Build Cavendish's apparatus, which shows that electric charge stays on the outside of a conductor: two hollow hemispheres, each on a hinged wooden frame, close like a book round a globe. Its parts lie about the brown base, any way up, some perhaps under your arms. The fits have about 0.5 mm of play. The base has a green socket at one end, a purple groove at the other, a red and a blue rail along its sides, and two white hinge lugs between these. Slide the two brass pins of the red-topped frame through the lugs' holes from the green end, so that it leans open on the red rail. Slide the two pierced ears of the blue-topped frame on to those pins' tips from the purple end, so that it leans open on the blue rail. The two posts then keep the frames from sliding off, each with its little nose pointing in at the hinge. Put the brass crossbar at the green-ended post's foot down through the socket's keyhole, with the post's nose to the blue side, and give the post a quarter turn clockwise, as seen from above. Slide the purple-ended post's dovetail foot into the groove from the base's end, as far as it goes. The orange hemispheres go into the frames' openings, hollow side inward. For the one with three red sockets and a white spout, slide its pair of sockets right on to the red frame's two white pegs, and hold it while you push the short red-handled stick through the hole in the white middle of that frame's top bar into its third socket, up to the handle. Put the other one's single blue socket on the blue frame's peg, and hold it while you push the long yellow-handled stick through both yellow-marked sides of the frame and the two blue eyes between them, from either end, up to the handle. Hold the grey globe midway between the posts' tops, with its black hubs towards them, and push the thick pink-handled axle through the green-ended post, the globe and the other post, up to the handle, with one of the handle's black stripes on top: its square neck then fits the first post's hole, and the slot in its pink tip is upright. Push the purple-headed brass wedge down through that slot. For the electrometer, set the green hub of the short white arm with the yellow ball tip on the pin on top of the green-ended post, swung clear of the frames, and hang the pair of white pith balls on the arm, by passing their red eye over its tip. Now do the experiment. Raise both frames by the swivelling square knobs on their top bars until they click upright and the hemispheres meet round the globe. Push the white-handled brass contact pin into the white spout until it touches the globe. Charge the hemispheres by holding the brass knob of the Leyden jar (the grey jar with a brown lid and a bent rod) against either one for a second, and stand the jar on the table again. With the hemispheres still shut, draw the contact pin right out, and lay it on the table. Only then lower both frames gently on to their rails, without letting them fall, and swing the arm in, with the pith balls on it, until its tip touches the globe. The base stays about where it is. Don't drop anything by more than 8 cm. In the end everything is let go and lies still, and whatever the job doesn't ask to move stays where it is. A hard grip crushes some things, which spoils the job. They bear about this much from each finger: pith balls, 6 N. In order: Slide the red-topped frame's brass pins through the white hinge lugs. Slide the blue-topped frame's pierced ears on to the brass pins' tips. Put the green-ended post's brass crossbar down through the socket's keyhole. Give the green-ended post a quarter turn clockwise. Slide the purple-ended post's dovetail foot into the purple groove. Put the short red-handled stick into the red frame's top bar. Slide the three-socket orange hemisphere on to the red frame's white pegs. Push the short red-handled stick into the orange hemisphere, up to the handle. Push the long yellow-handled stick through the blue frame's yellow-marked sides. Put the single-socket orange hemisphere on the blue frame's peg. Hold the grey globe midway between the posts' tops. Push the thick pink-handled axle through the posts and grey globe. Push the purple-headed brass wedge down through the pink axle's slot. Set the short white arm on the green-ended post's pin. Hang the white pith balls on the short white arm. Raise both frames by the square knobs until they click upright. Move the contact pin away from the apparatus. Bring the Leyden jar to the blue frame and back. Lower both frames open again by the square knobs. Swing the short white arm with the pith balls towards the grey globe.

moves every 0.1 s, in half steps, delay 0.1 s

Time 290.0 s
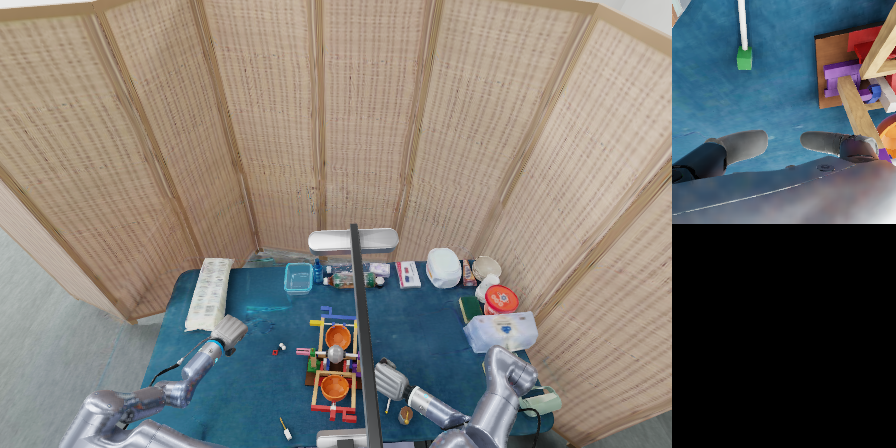C546 R542782353506593537404495528025e604697325 L421765372500600501538499592025e396667293

R530542494464506504500
R530544496466506504500
R520528497480502501500
R512524501490500499500
R508528498490500501500
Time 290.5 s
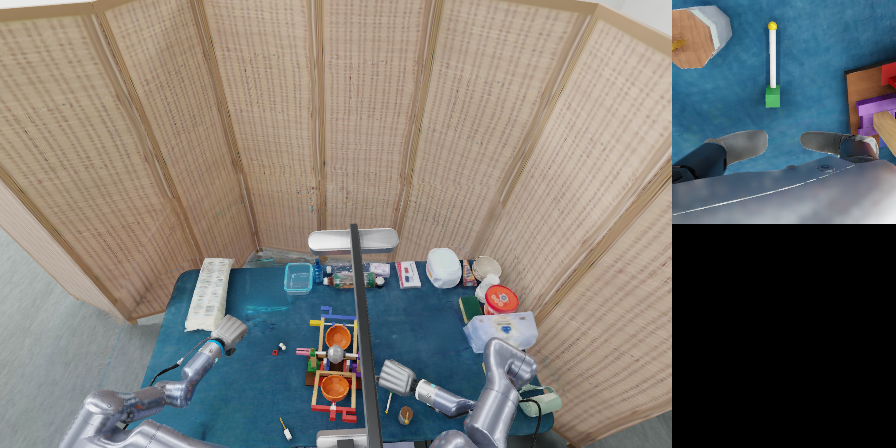C546 R548791351502599512406498533025e602693327 L421765372500600501538499592025e396667293

R510530499492500502500
R506524496494500502500
R504520496494502500500
R504516498494502500500
R504514500494500502500
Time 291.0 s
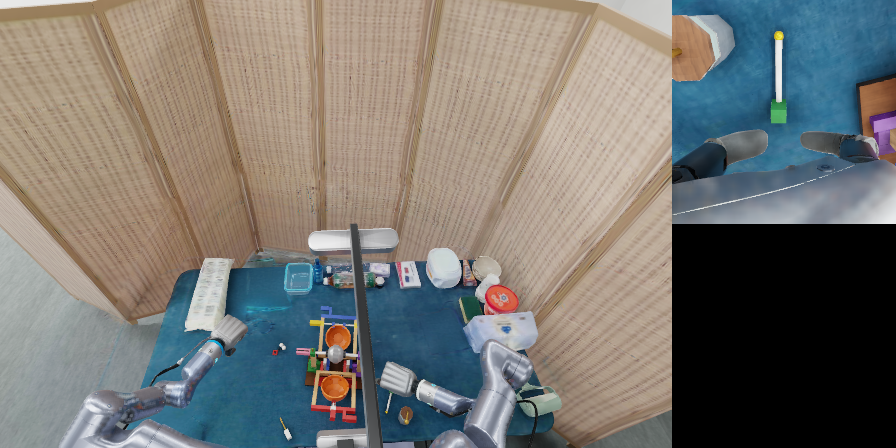C546 R549796350501600506406499535026e602695327 L421765372500600501538499592025e396667293

R504514500496500502500
R504514498496500500500
R504512498
R502508500
R500502498
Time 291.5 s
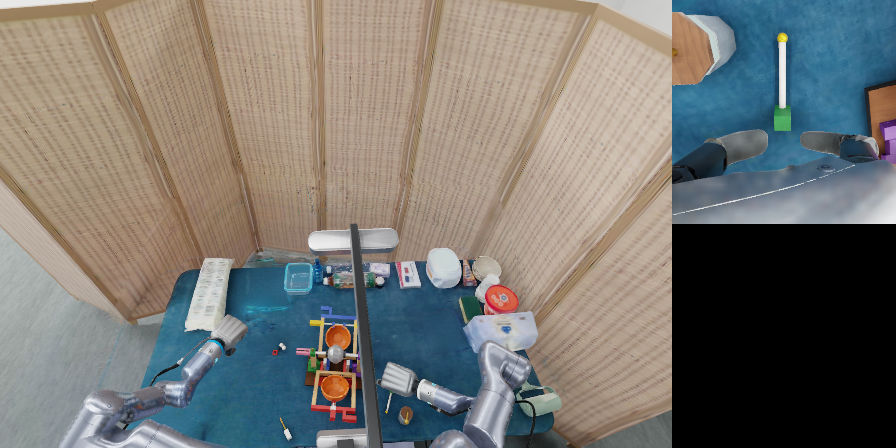C546 R549799351501600503406499535026e601697328 L421765372500600501538499592025e396667293

hold
hold
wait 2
R502522500
R502544502
R498542500
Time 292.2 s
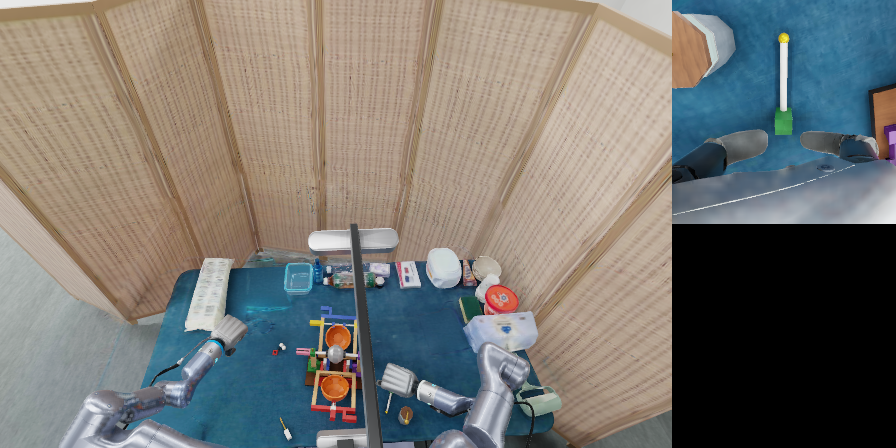C546 R550804350501600503406500535026e601700327 L421765372500600501538499592025e396667293

R498526500
R498512502498500500471
R498502502500500500471
R498498504500500500490
R498498504500500502490
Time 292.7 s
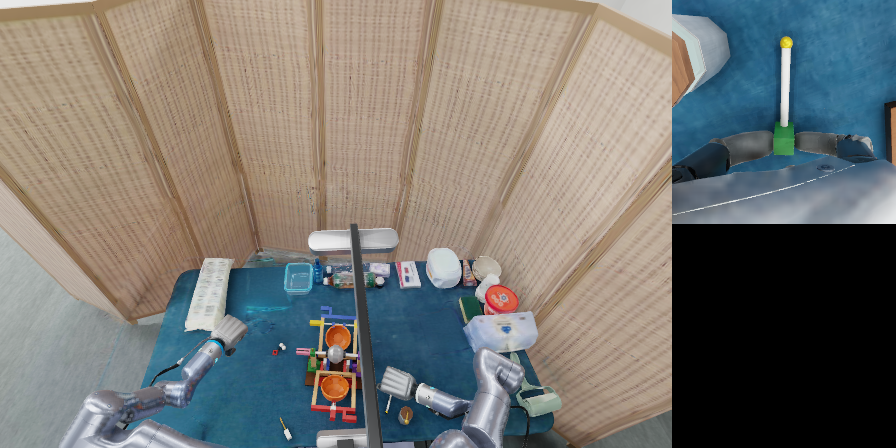C546 R550807350501600502406500535014e600702327 L421765372500600501538499592025e396667293

R498500502500500502490
R498476502
R498454500
R500442504
R500444502
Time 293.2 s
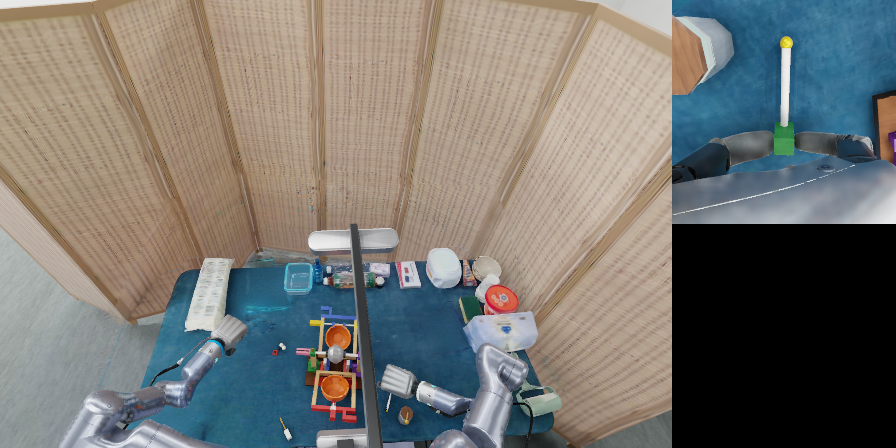C546 R550799350500600502406500535014e601698328 L421765372500600501538499592025e396667293

R500468500
R502490502
hold
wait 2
R480464507
R455428512500502500490
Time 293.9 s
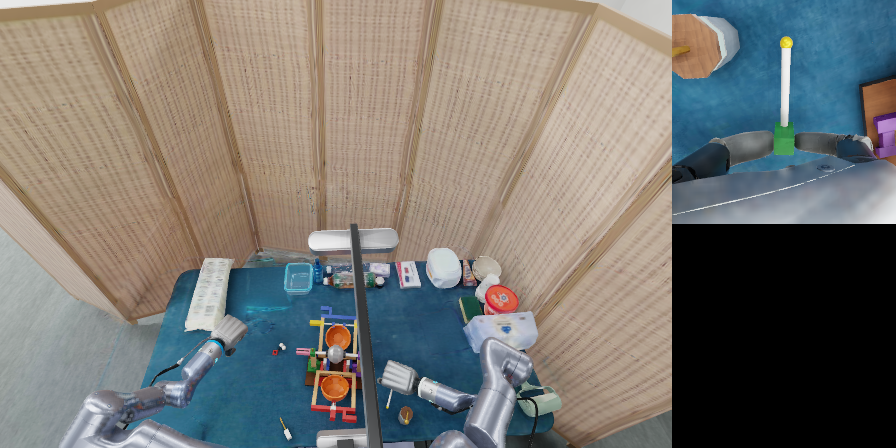C546 R547791351501600502406501535014e599687329 L421765372500600501538499592025e396667293

R439408519
R439410519500504500490
R437416521
R429420520498504502490
R425426522
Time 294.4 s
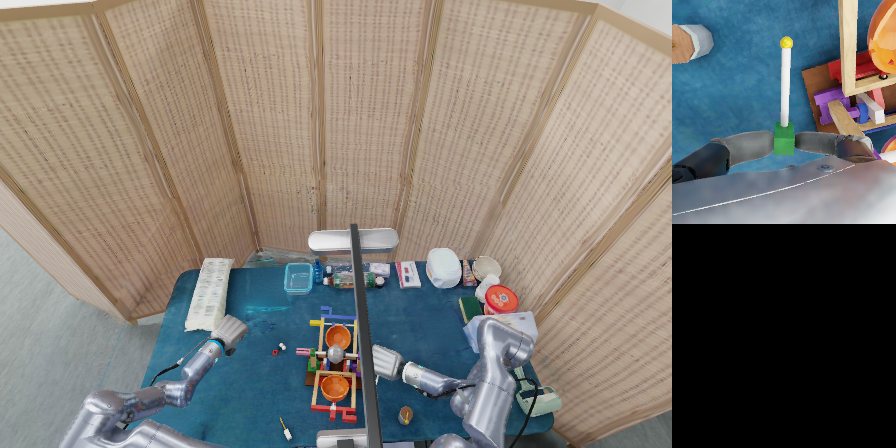C546 R531770356501600501407501538014e590669331 L421765372500600501538499592025e396667293

R419430524500504502490
R415436524
R411440524500504500490
R419454522
R425464516500502502490
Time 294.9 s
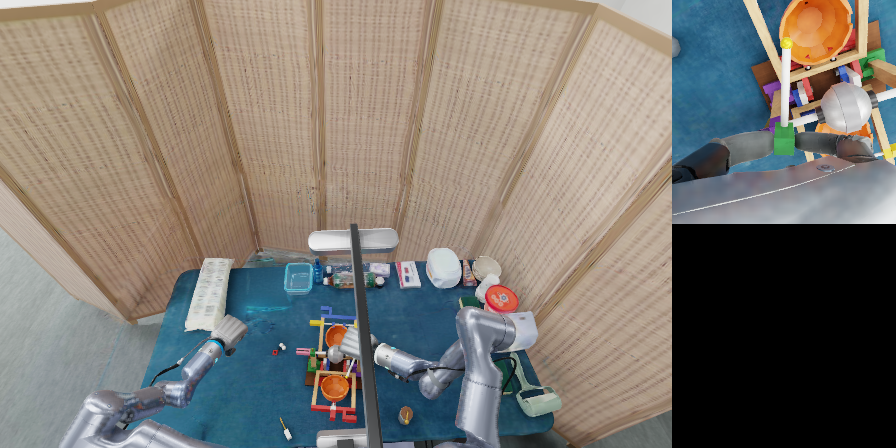C546 R511756362501600502409501541014e574656331 L421765372500600501538499592025e396667293

R437472517
R431480517498502502490
R429488518498504500490
R433492515
R435506515e448512507
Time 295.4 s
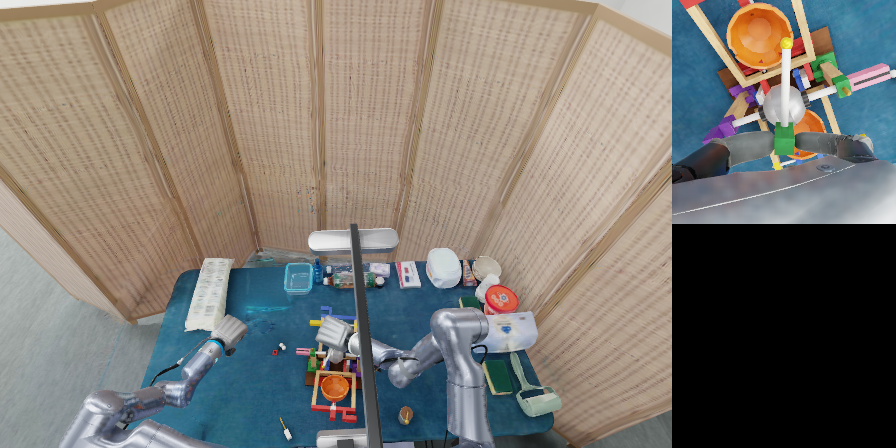C546 R495753367501600501410501543014e560653330 L421765372500600501538499592025e396667293

R439520515500502500490
R445522511
R464514506
R478518505500502502490
R484524501
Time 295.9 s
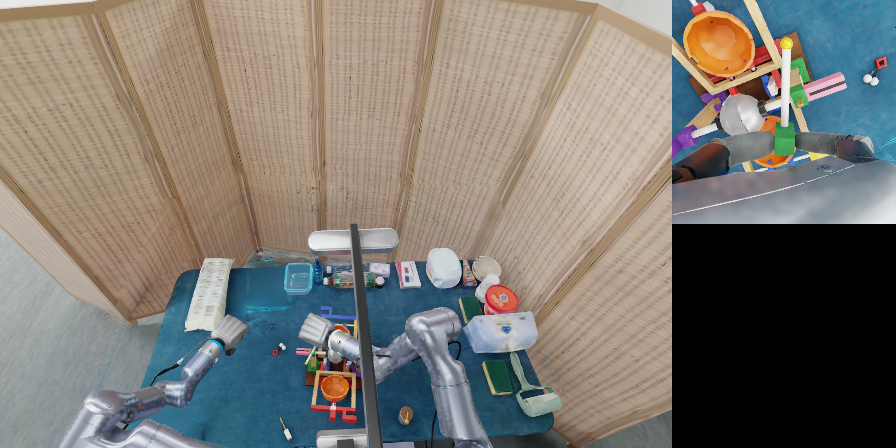C546 R486758369501600501410501544014e551657332 L421765372500600501538499592025e396667293

R484524501
R488518503
R490514503
R492514502
R492514502
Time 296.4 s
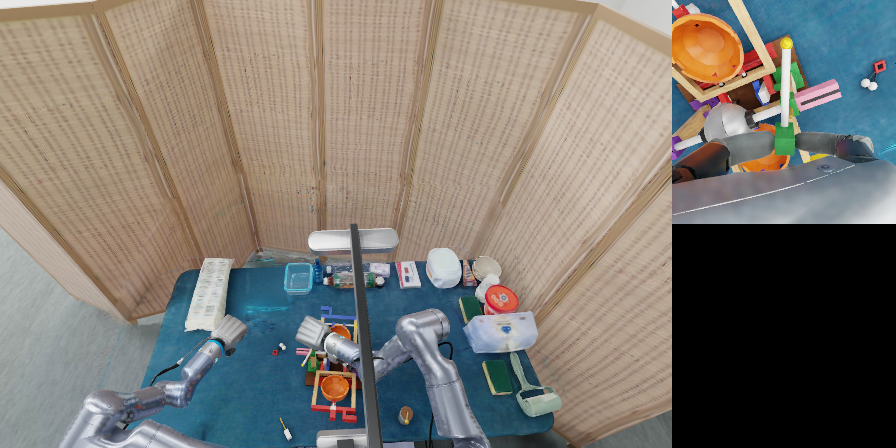C546 R484762370501600501410501545014e547662334 L421765372500600501538499592025e396667293

R492512502
R492512502
R494508502
R496502500
hold
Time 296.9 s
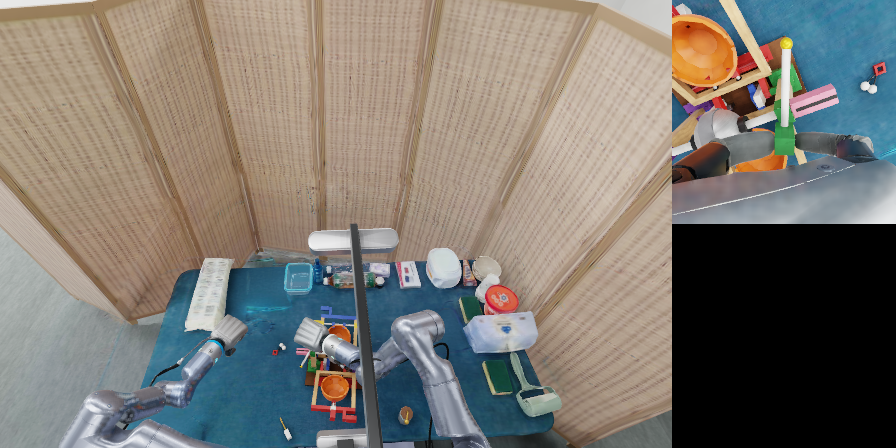C546 R483764370501600501410500545014e546664334 L421765372500600501538499592025e396667293

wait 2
R500504498496502502490
R502510498494504502490
R502510500
R500508500
R498508500
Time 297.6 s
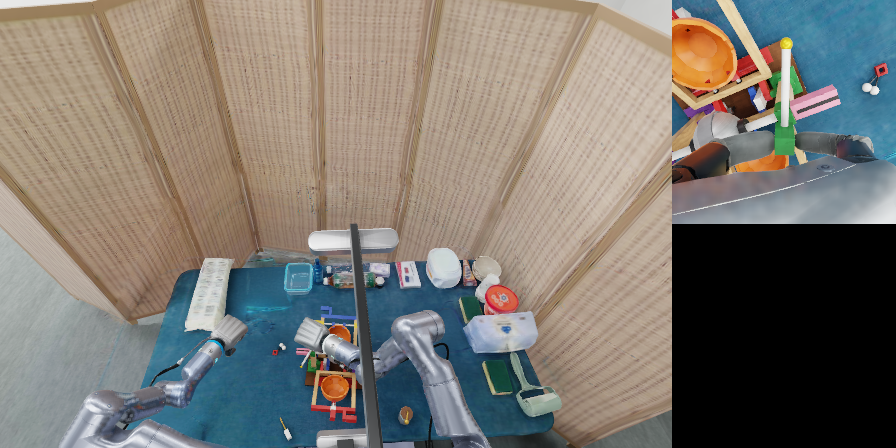C546 R483765370501600499411501546014e546665335 L421765372500600501538499592025e396667293

R498508500
R500510500
R500510500
R500514500
R500514500
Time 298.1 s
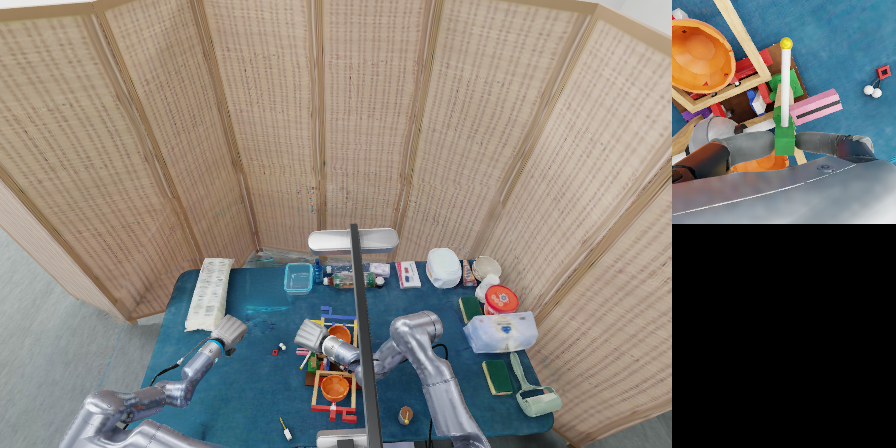C546 R483768370500600498411501546014e546667336 L421765372500600501538499592025e396667293

R500514500
R502510500
R502508502
R502504502
hold
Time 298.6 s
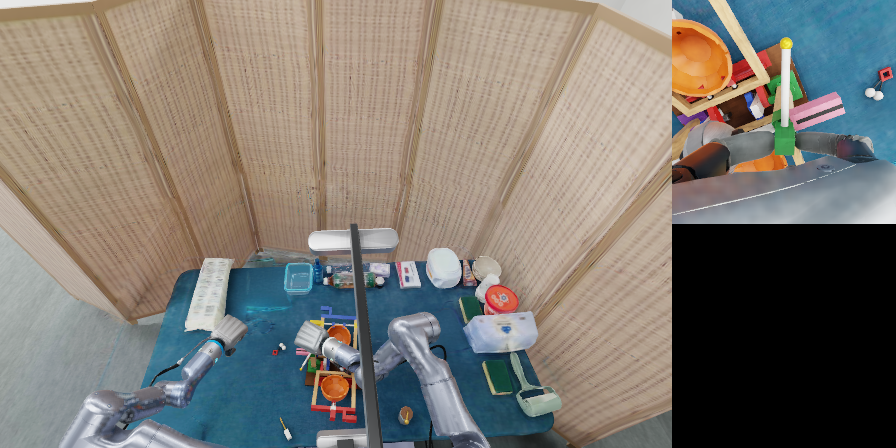C546 R482770370500600498411501546014e546669336 L421765372500600501538499592025e396669294

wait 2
R502502500500500500516 L516524507500494494500
R502502500500500500516 L531550516499488486500
R500502500500500500513 L541564516497486480500
R500500500500500500505 L537562520499484482500
L537562520501484484500
